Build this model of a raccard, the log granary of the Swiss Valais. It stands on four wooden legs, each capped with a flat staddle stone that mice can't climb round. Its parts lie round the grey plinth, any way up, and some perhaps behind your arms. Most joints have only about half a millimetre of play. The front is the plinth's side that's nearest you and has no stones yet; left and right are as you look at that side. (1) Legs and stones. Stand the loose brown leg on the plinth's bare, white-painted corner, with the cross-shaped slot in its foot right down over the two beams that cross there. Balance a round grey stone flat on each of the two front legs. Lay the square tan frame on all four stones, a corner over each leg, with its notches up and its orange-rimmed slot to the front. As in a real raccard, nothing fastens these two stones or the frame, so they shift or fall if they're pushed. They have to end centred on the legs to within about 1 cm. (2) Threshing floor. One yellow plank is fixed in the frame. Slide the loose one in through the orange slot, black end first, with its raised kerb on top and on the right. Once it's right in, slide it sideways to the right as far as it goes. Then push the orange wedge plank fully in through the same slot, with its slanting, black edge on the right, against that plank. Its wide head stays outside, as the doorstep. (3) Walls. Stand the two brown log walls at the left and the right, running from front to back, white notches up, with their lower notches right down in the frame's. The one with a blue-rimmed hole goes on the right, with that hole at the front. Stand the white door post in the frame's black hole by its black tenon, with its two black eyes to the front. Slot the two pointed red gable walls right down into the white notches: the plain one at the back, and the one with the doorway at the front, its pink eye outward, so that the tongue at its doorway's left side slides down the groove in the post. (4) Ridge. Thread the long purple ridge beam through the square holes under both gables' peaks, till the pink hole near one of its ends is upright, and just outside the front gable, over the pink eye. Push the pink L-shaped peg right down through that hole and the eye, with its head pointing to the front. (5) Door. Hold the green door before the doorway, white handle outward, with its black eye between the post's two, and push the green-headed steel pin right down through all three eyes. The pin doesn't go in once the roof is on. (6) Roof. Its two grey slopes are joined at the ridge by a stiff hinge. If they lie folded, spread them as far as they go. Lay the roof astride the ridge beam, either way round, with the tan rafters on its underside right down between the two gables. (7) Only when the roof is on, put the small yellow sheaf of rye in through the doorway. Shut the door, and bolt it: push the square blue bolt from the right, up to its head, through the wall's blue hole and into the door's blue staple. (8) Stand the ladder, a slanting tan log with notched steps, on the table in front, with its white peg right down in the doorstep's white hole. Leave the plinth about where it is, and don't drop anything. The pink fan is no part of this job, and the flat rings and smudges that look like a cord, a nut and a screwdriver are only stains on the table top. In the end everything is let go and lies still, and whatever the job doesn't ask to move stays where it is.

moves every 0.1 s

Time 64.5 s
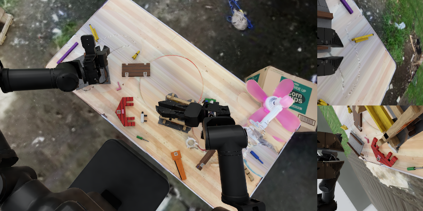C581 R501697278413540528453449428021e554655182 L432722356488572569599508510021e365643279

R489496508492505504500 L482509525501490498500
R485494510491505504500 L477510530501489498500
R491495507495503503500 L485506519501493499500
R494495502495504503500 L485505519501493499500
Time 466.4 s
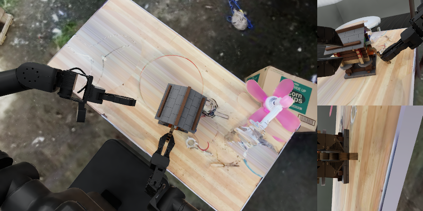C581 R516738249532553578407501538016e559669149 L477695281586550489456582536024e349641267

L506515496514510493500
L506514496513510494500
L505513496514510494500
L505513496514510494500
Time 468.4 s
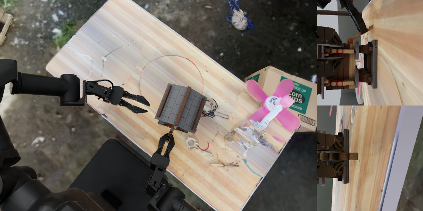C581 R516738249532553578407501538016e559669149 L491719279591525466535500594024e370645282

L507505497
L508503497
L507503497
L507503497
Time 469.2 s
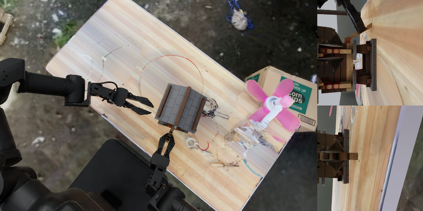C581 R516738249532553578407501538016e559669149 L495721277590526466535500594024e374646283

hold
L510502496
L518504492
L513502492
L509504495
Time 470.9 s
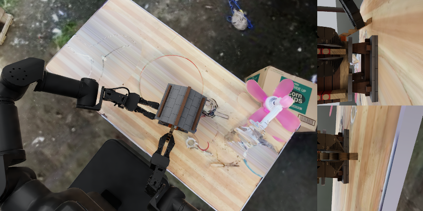C581 R516738249532553578407501538016e559669149 L508724272590526466536500593020e386649287

L500500499500501500476
L501500500500500500485
L501500500500500500488
L501500500500500500488
L501500500500500500488
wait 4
R500499500
hold
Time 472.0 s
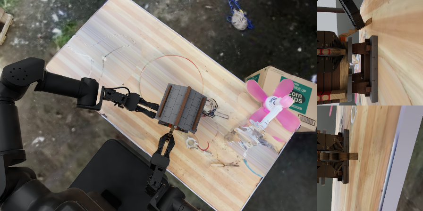C581 R516738249532553578407501538016e560669149 L508724272590526465536500593012e386649287

R500499499 L500500498
R501499498501499500490 L499500497500499500490
R501499498501498500490 L499500496500498500490
R501499497 L498500495
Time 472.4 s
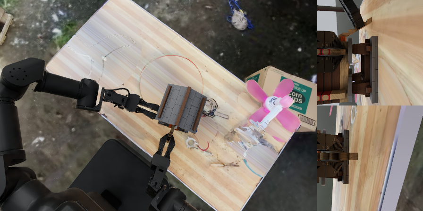C581 R516738248531553579407501536016e560668147 L508724271591526467534499594012e385649287

R501499497500498500490 L498500495499498500490
R500499497 L498500495
R501499497500498500490 L498500494
R500499497 L498500494500499500490
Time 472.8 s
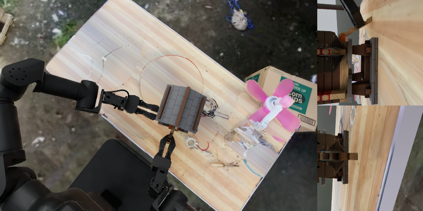C581 R517739247530553579406501534016e561667146 L508724271591526469532500595012e385649286

R501499498 L498500494
L498500496
L498500497
L498500497
L498500497
L498500497
L498500497
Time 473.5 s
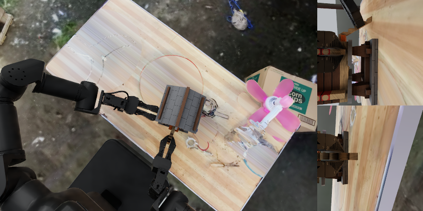C581 R517739246529553579406501534016e561667145 L507724270592526470531500595012e384649286

L499500497
L499500498
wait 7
R500499501
R500500502
hold
hold
R501500502
R501500502
hold
R500500500
hold
hold
hold
R500500500500500500519
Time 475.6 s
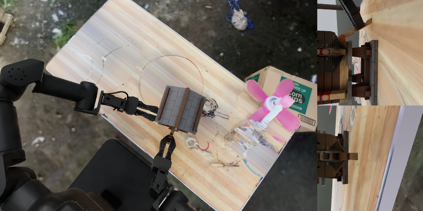C581 R517739247529553579406501534017e561667145 L507724269592526470532500595012e384649286

R500500500500500500519
R500500500500500500516
R500500500500500500507
hold
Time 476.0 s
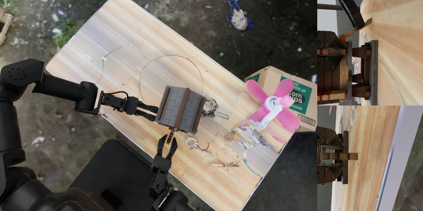C581 R517739247529553579406501534033e561667145 L507724269592526469532500595012e384649286

hold
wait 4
R499498498
R498497495
R496494490
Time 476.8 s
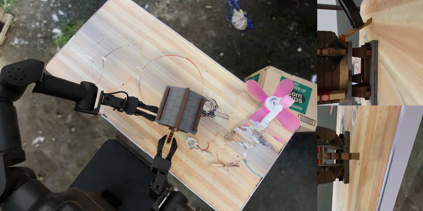C581 R517737246529553580406501534034e561667145 L507724269592526469532500595012e384649286

R495493486
R493490482
R492489479
R495484480499498500500
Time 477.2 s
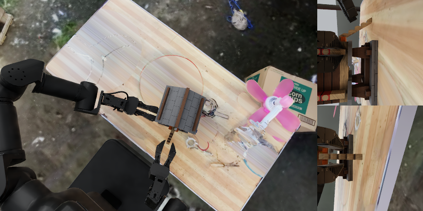C581 R514732239529553580406501533034e562663139 L507724269592526469532500595012e384649286

R499479483498496499500
R511468494497491497500
R519462503495486495500
R527456509496486493500
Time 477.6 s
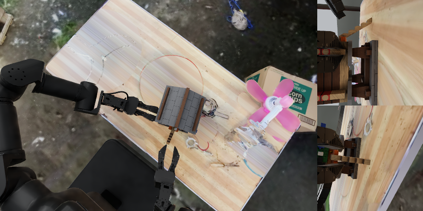C581 R517722236518559579402507517034e566650130 L507724269592526469532500595012e384649286

R526456511497485493500
R526457511497485493500
R527457511497486493500
R526458512498488493500
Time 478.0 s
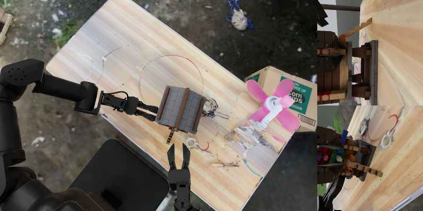C581 R525707238504564577401515493034e567637122 L507724269592526469532500595012e384649286

R526460511499489494500
R520468509499492496500
R518474507500496496500
R508486504
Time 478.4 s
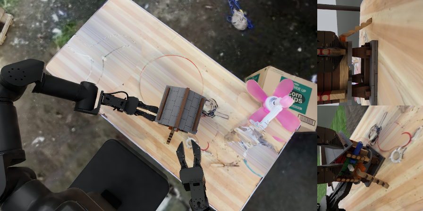C581 R532696241500565576404520482034e566631120 L507724269592526469532500595012e384649286

R503494503
hold
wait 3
L500500500500500500526
L500500500500500500526
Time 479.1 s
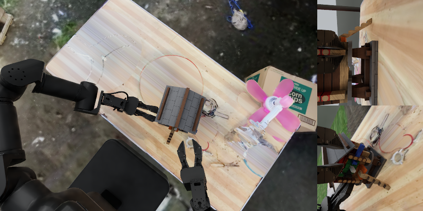C581 R532696241500565576404521482034e566631120 L507724269592526469532500595022e384649286

L500500501500500500522
L500500502500499500509
L500500502
L500500502
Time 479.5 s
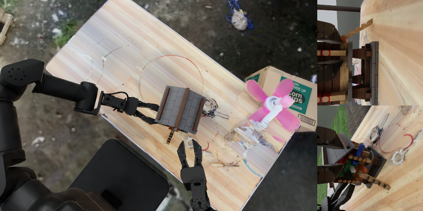C581 R532696241500565576404521482034e566631120 L507723269592525469532500595038e384649286

L500501503
L500501503
L500501503
L500501503
L497500504
L494499504
L489497505
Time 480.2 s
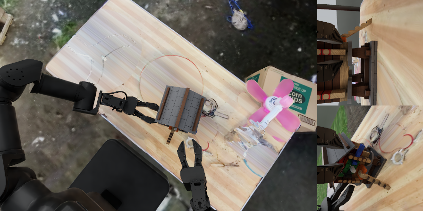C581 R532696241500565576404521482034e566631120 L505724270592526470531500595038e382649286

L486495505
L481493508
L478492508
L474490510
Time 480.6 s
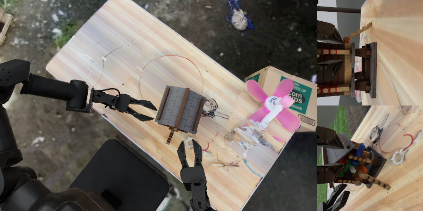C581 R532696241500565576404521482034e566631120 L497721272592526469532500595038e374647283

L472488510
L482491508
L485491506
L484489505
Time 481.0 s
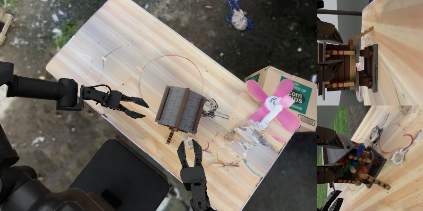C581 R532696241500565576404521482034e566631120 L488718275592526469532500595038e365645279

L484490507
L489491504
L491493503
L493494503
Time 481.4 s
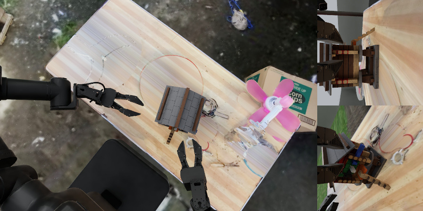C581 R532696241500565576404521482034e566631120 L483715277592526470531500595038e359644275

L494495503
L494496502
L494496502
L494495503
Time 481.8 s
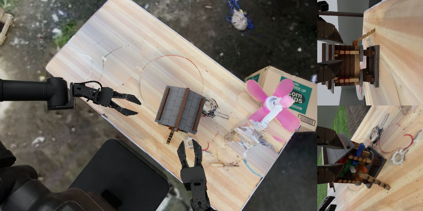C581 R532696241500565576404521482034e566631120 L481714278592526470531500595038e356644274

L495495502
L498496502
L501497501
L501498501
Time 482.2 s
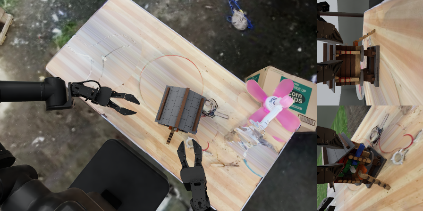C581 R532696241500565576404521482034e566631120 L480713278592526470531500595038e355644272

L501498501
L501498501
L501498501
L501498501
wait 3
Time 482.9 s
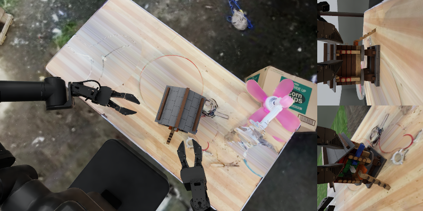C581 R532696241500565576404521482034e566631120 L480713278592526470531500595038e355644272

hold
hold
hold
hold
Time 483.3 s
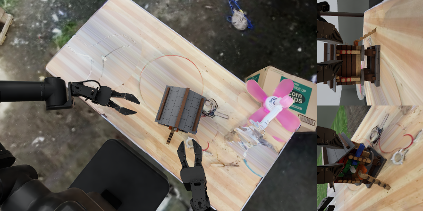C581 R532696241500565576404521482034e566631120 L480712278592526470531500595038e355644272

hold
hold
hold
hold
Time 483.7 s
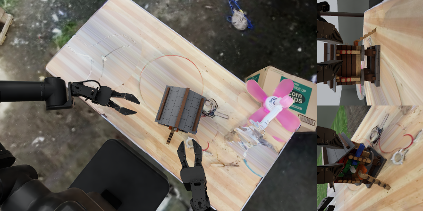C581 R532696241500565576404521482034e566631120 L480712278592526470531500595038e355644272

done
